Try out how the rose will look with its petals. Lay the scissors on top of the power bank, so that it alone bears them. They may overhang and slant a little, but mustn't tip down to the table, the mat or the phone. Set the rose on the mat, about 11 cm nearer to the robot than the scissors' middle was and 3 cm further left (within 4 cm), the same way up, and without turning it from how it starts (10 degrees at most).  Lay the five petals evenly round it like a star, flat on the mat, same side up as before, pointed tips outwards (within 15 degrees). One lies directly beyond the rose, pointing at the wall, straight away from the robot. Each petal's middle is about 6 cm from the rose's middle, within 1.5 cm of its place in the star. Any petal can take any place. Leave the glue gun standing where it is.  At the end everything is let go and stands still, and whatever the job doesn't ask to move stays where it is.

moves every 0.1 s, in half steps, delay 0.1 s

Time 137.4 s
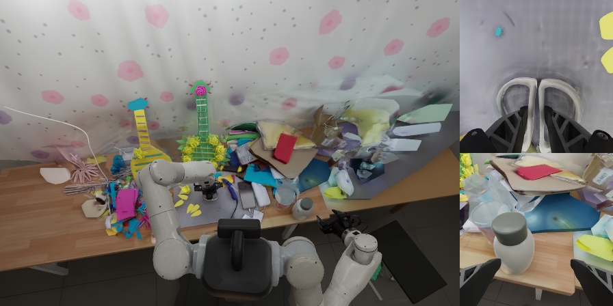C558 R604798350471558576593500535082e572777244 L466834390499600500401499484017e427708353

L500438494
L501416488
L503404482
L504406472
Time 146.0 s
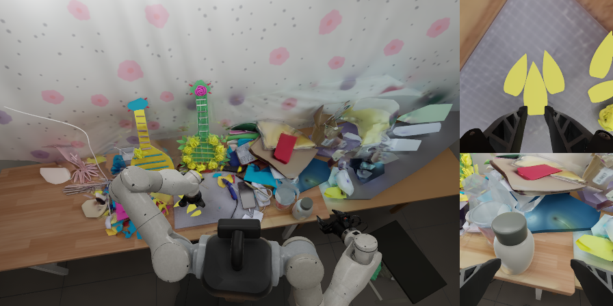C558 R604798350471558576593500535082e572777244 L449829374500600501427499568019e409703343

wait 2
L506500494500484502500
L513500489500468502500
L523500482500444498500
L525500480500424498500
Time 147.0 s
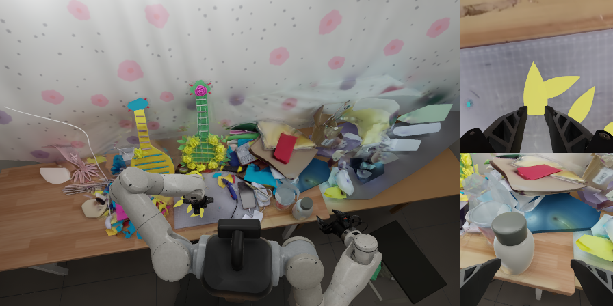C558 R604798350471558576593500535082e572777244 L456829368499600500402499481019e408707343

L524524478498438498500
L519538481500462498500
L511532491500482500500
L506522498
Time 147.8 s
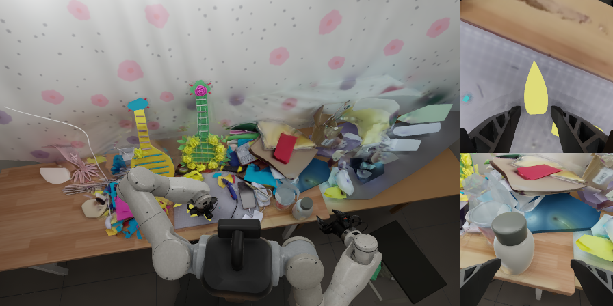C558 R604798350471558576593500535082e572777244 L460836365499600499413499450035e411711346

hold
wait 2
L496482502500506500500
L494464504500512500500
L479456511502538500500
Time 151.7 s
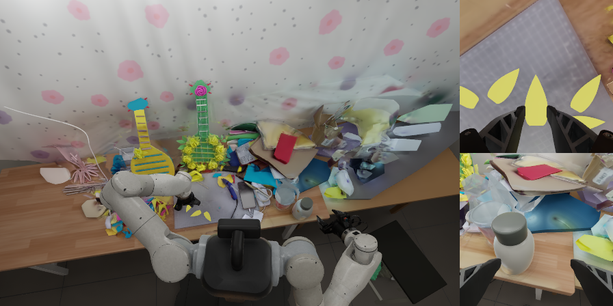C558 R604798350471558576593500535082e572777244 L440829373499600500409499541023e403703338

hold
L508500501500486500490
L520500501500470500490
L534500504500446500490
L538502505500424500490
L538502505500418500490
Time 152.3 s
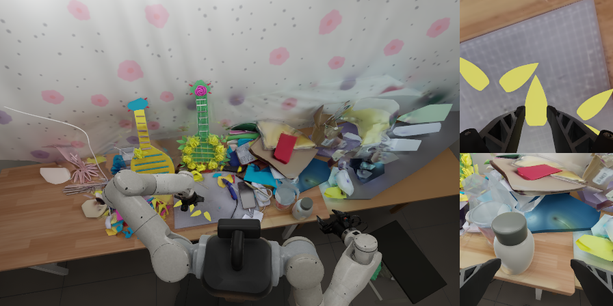C558 R604798350471558576593500535082e572777244 L445829373499600500400499500023e405704339

L536500502500416500490
L534500504500414500490
L534500502500414500490e498530506
L532502504500414500490e497530508
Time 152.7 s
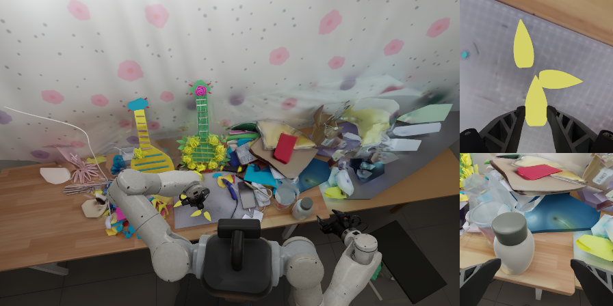C558 R604798350471558576593500535082e572777244 L453828374499600499421499438023e406708342

L532502504500414498490
L534500506502414500490
L534500506502414500490
L538504505500416500490
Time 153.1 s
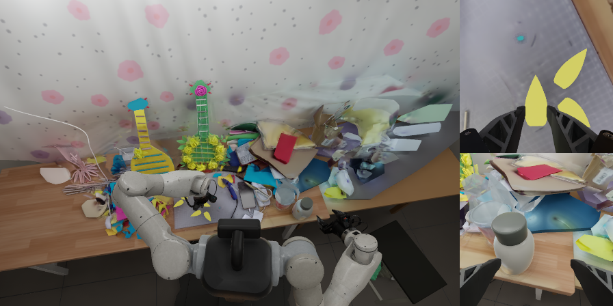C558 R604798350471558576593500535082e572777244 L460828374500600500477500403023e406716343

L540508505500414500490e507554511
L534524504500438500490e519538517
L526538506500464500490
L512534505500482500490
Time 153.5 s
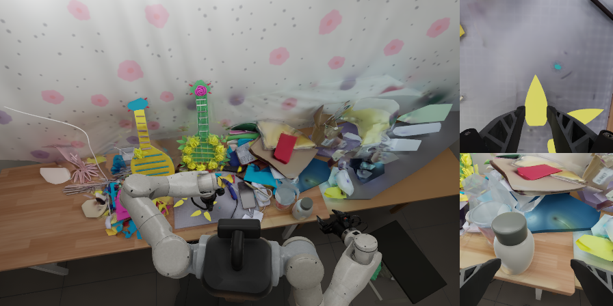C558 R604798350471558576593500535082e572777244 L467833375501600499524499403023e408723346

L500524504
L498512502502500502514e521480513
L500504500502500502514e521472513
L498498502500502500510
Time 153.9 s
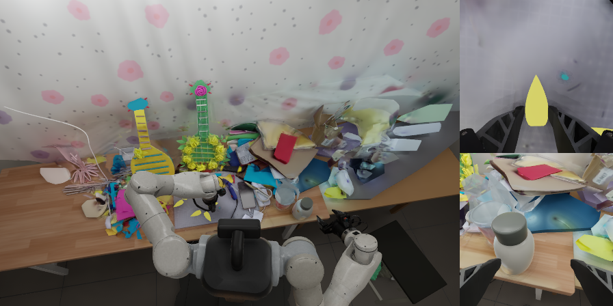C558 R604798350471558576593500535082e572777244 L467836375500600500526499404035e412722348

hold
hold
hold
hold
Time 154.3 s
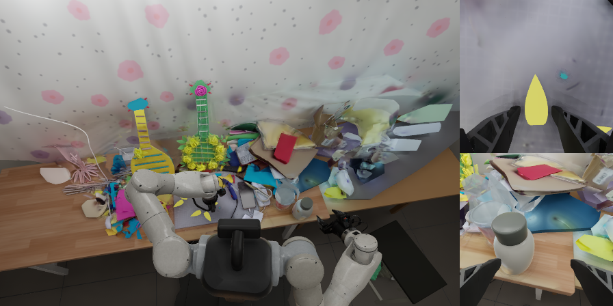C558 R604798350471558576593500535082e572777244 L467836375501600499526499403036e412720348

hold
L494474498500498500500
L488450493500494500500
L458450469500482500500
L424462443500474500500e430460437
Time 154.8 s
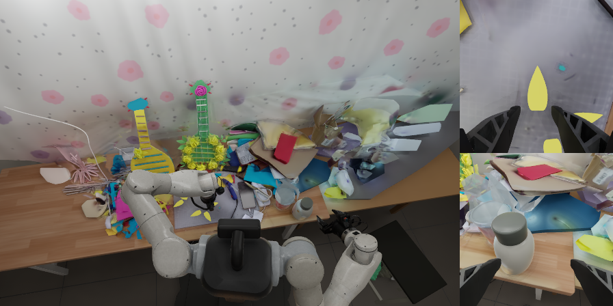C558 R604798350471558576593500535082e572777244 L462828373500600500533500405036e407717344

L430482441500480500500e448460446
L449494458500488500500
L474500474498494498500
L492498493
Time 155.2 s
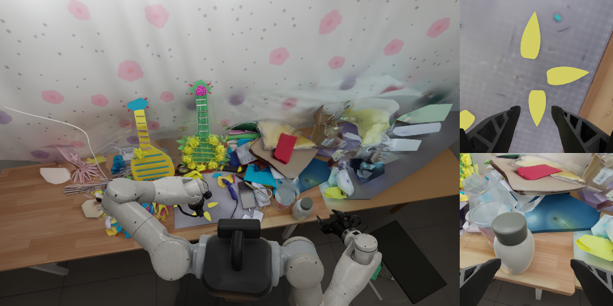C558 R604798350471558576593500535082e572777244 L450826364500600499543499410036e398712335

Le506490504
Le506492504
hold
hold
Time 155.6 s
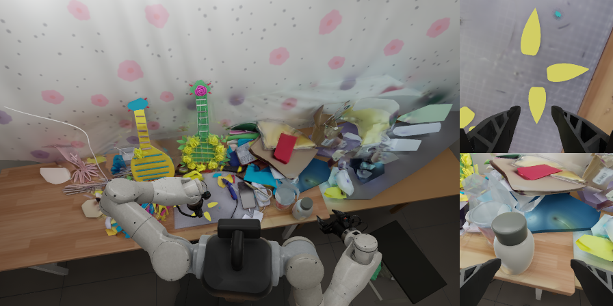C558 R604798350471558576593500535082e572777244 L450826364501600500543499410036e398712335

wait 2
L500520498
L498538498
L496542498e528500528
L496536502e534490532
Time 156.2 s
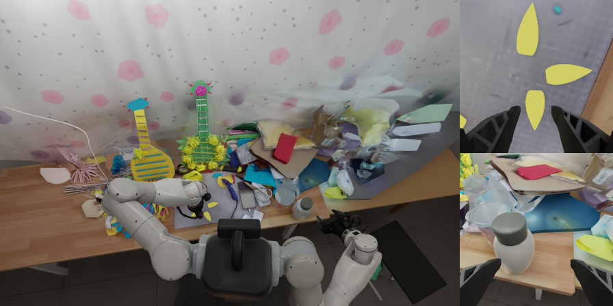C558 R604798350471558576593500535082e572777244 L451832363501600499543499410036e400713337

L496524504
L496516502
L498512500e523486518
L498508502e527480520
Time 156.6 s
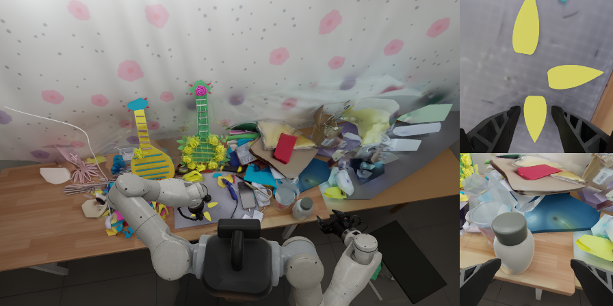C558 R604798350471558576593500535082e572777244 L450836363501600499543499410036e404712341

L496502504502500502479
L498502504502500502479
L496502504500500500488
L498502502500500500492e516488507
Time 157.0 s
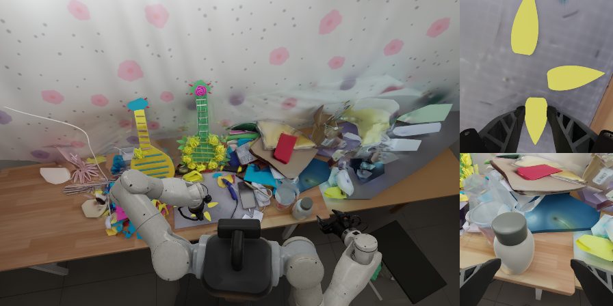C558 R604798350471558576593500535082e572777244 L450836364501600499542499409024e407709343

L498486502502498500492e512476503
L496472502502500500493
L500464502
L498464500
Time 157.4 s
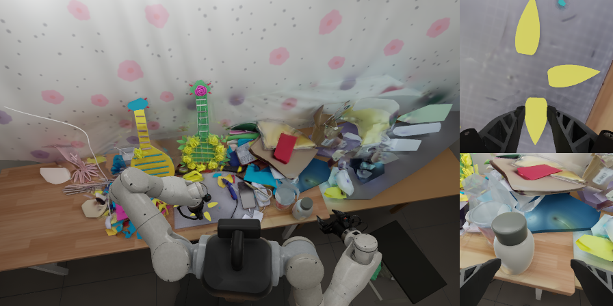C558 R604798350471558576593500535082e572777244 L450831364501600500542500409024e407705342

L500478500
L500494498
hold
hold
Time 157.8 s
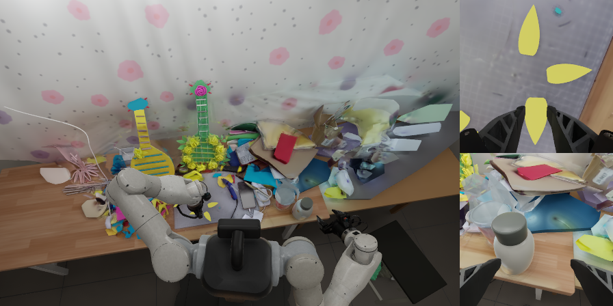C558 R604798350471558576593500535082e572777244 L450829364501600500542500409024e406703340

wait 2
L494502498500484500490
L492502495500470500490
L494506494498450500490
L494510494500432500490
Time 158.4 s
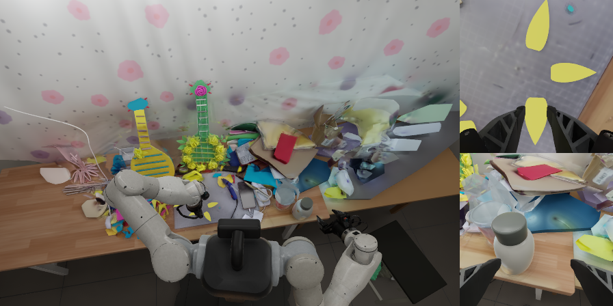C558 R604798350471558576593500535082e572777244 L449829363501600499563499422024e404705339

L494524496500450500490
L496536496500474500490
L498530500502488500490
L500518502
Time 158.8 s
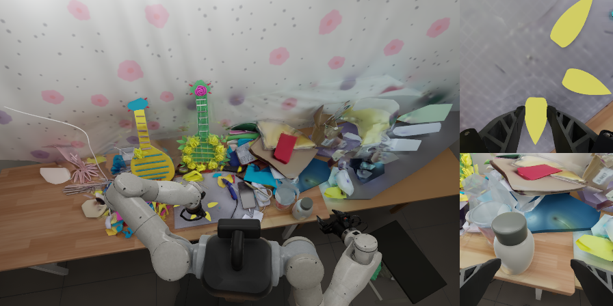C558 R604798350471558576593500535082e572777244 L448835362500600500581499441024e403710340

L502508504500500500514e517492513
L502502504500500500514e519486513
L498498506502500500509
L500500502
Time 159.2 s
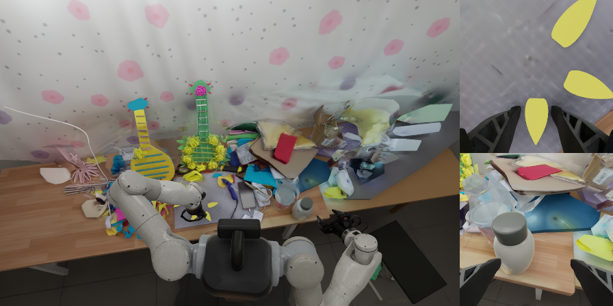C558 R604798350471558576593500535082e572777244 L448836362500600500580500441036e405709341

hold
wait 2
L496478504500502500500
L492456505500504500500
L462452529500518500500
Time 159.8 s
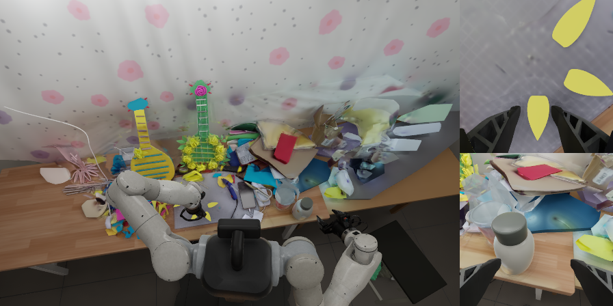C558 R604798350471558576593500535082e572777244 L447831363500600500580500440036e403707339

L435458548500530500500
L416476562502528500500
L413494564502530500500
L426500551500520502500
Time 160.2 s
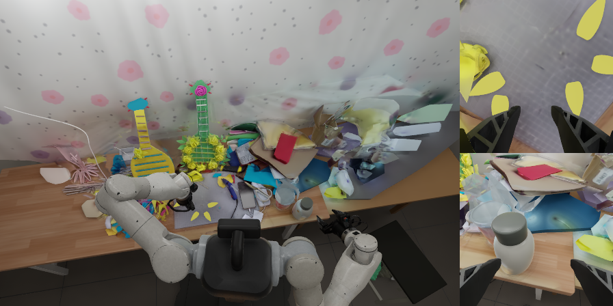C558 R604798350471558576593500535082e572777244 L432826373501600500562499422036e400702334

L445498540500510502500
L470498522
L489498507
hold
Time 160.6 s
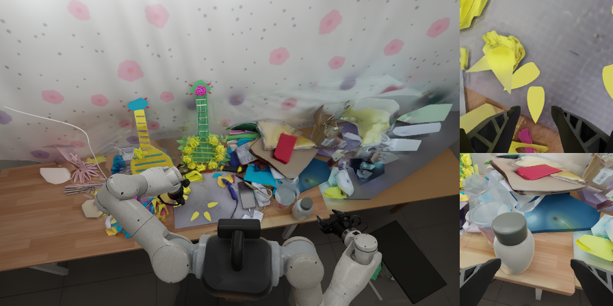C558 R604798350471558576593500535082e572777244 L425826378501600499559499419036e400702334

hold
L500518500
L498536500
L498540498
L500536502
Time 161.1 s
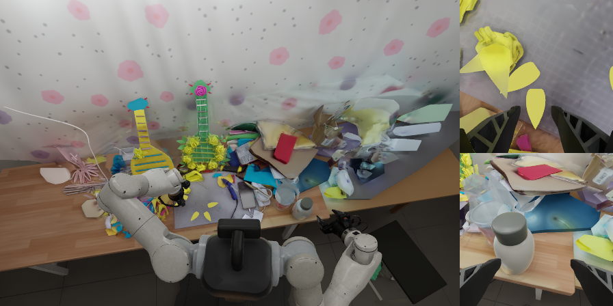C558 R604798350471558576593500535082e572777244 L425832378500600499559499419036e401704336

L502524502
L500516502
L500510504
L500508502
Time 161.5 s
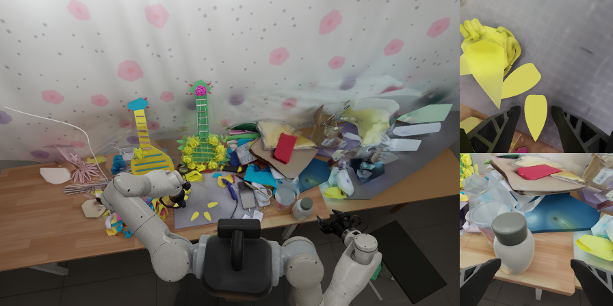C558 R604798350471558576593500535082e572777244 L425836378500600499559499419036e402707338

L502502502502500500480
L502502500500500500479
L498500502502500500488
L498500502502500500493
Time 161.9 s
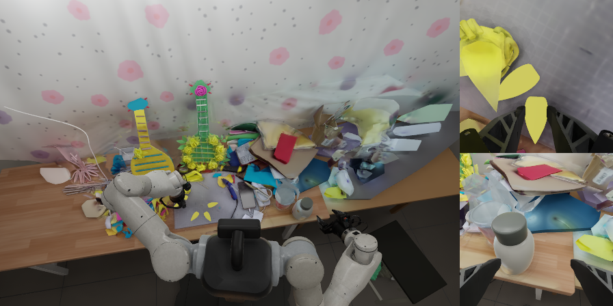C558 R604798350471558576593500535082e572777244 L425836378501600499559499419024e402707338

L498484500500500500493
L498470500500500500493
L500464502
L500464498
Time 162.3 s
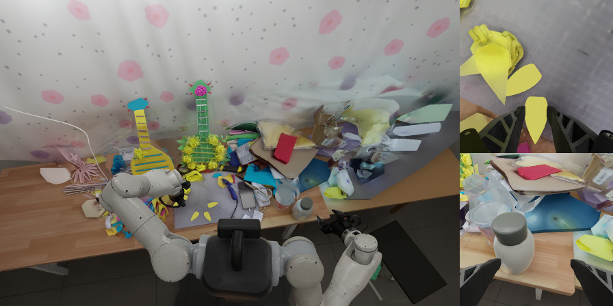C558 R604798350471558576593500535082e572777244 L425831378501600500559500419024e401705336

L500478498
L500494500
hold
hold
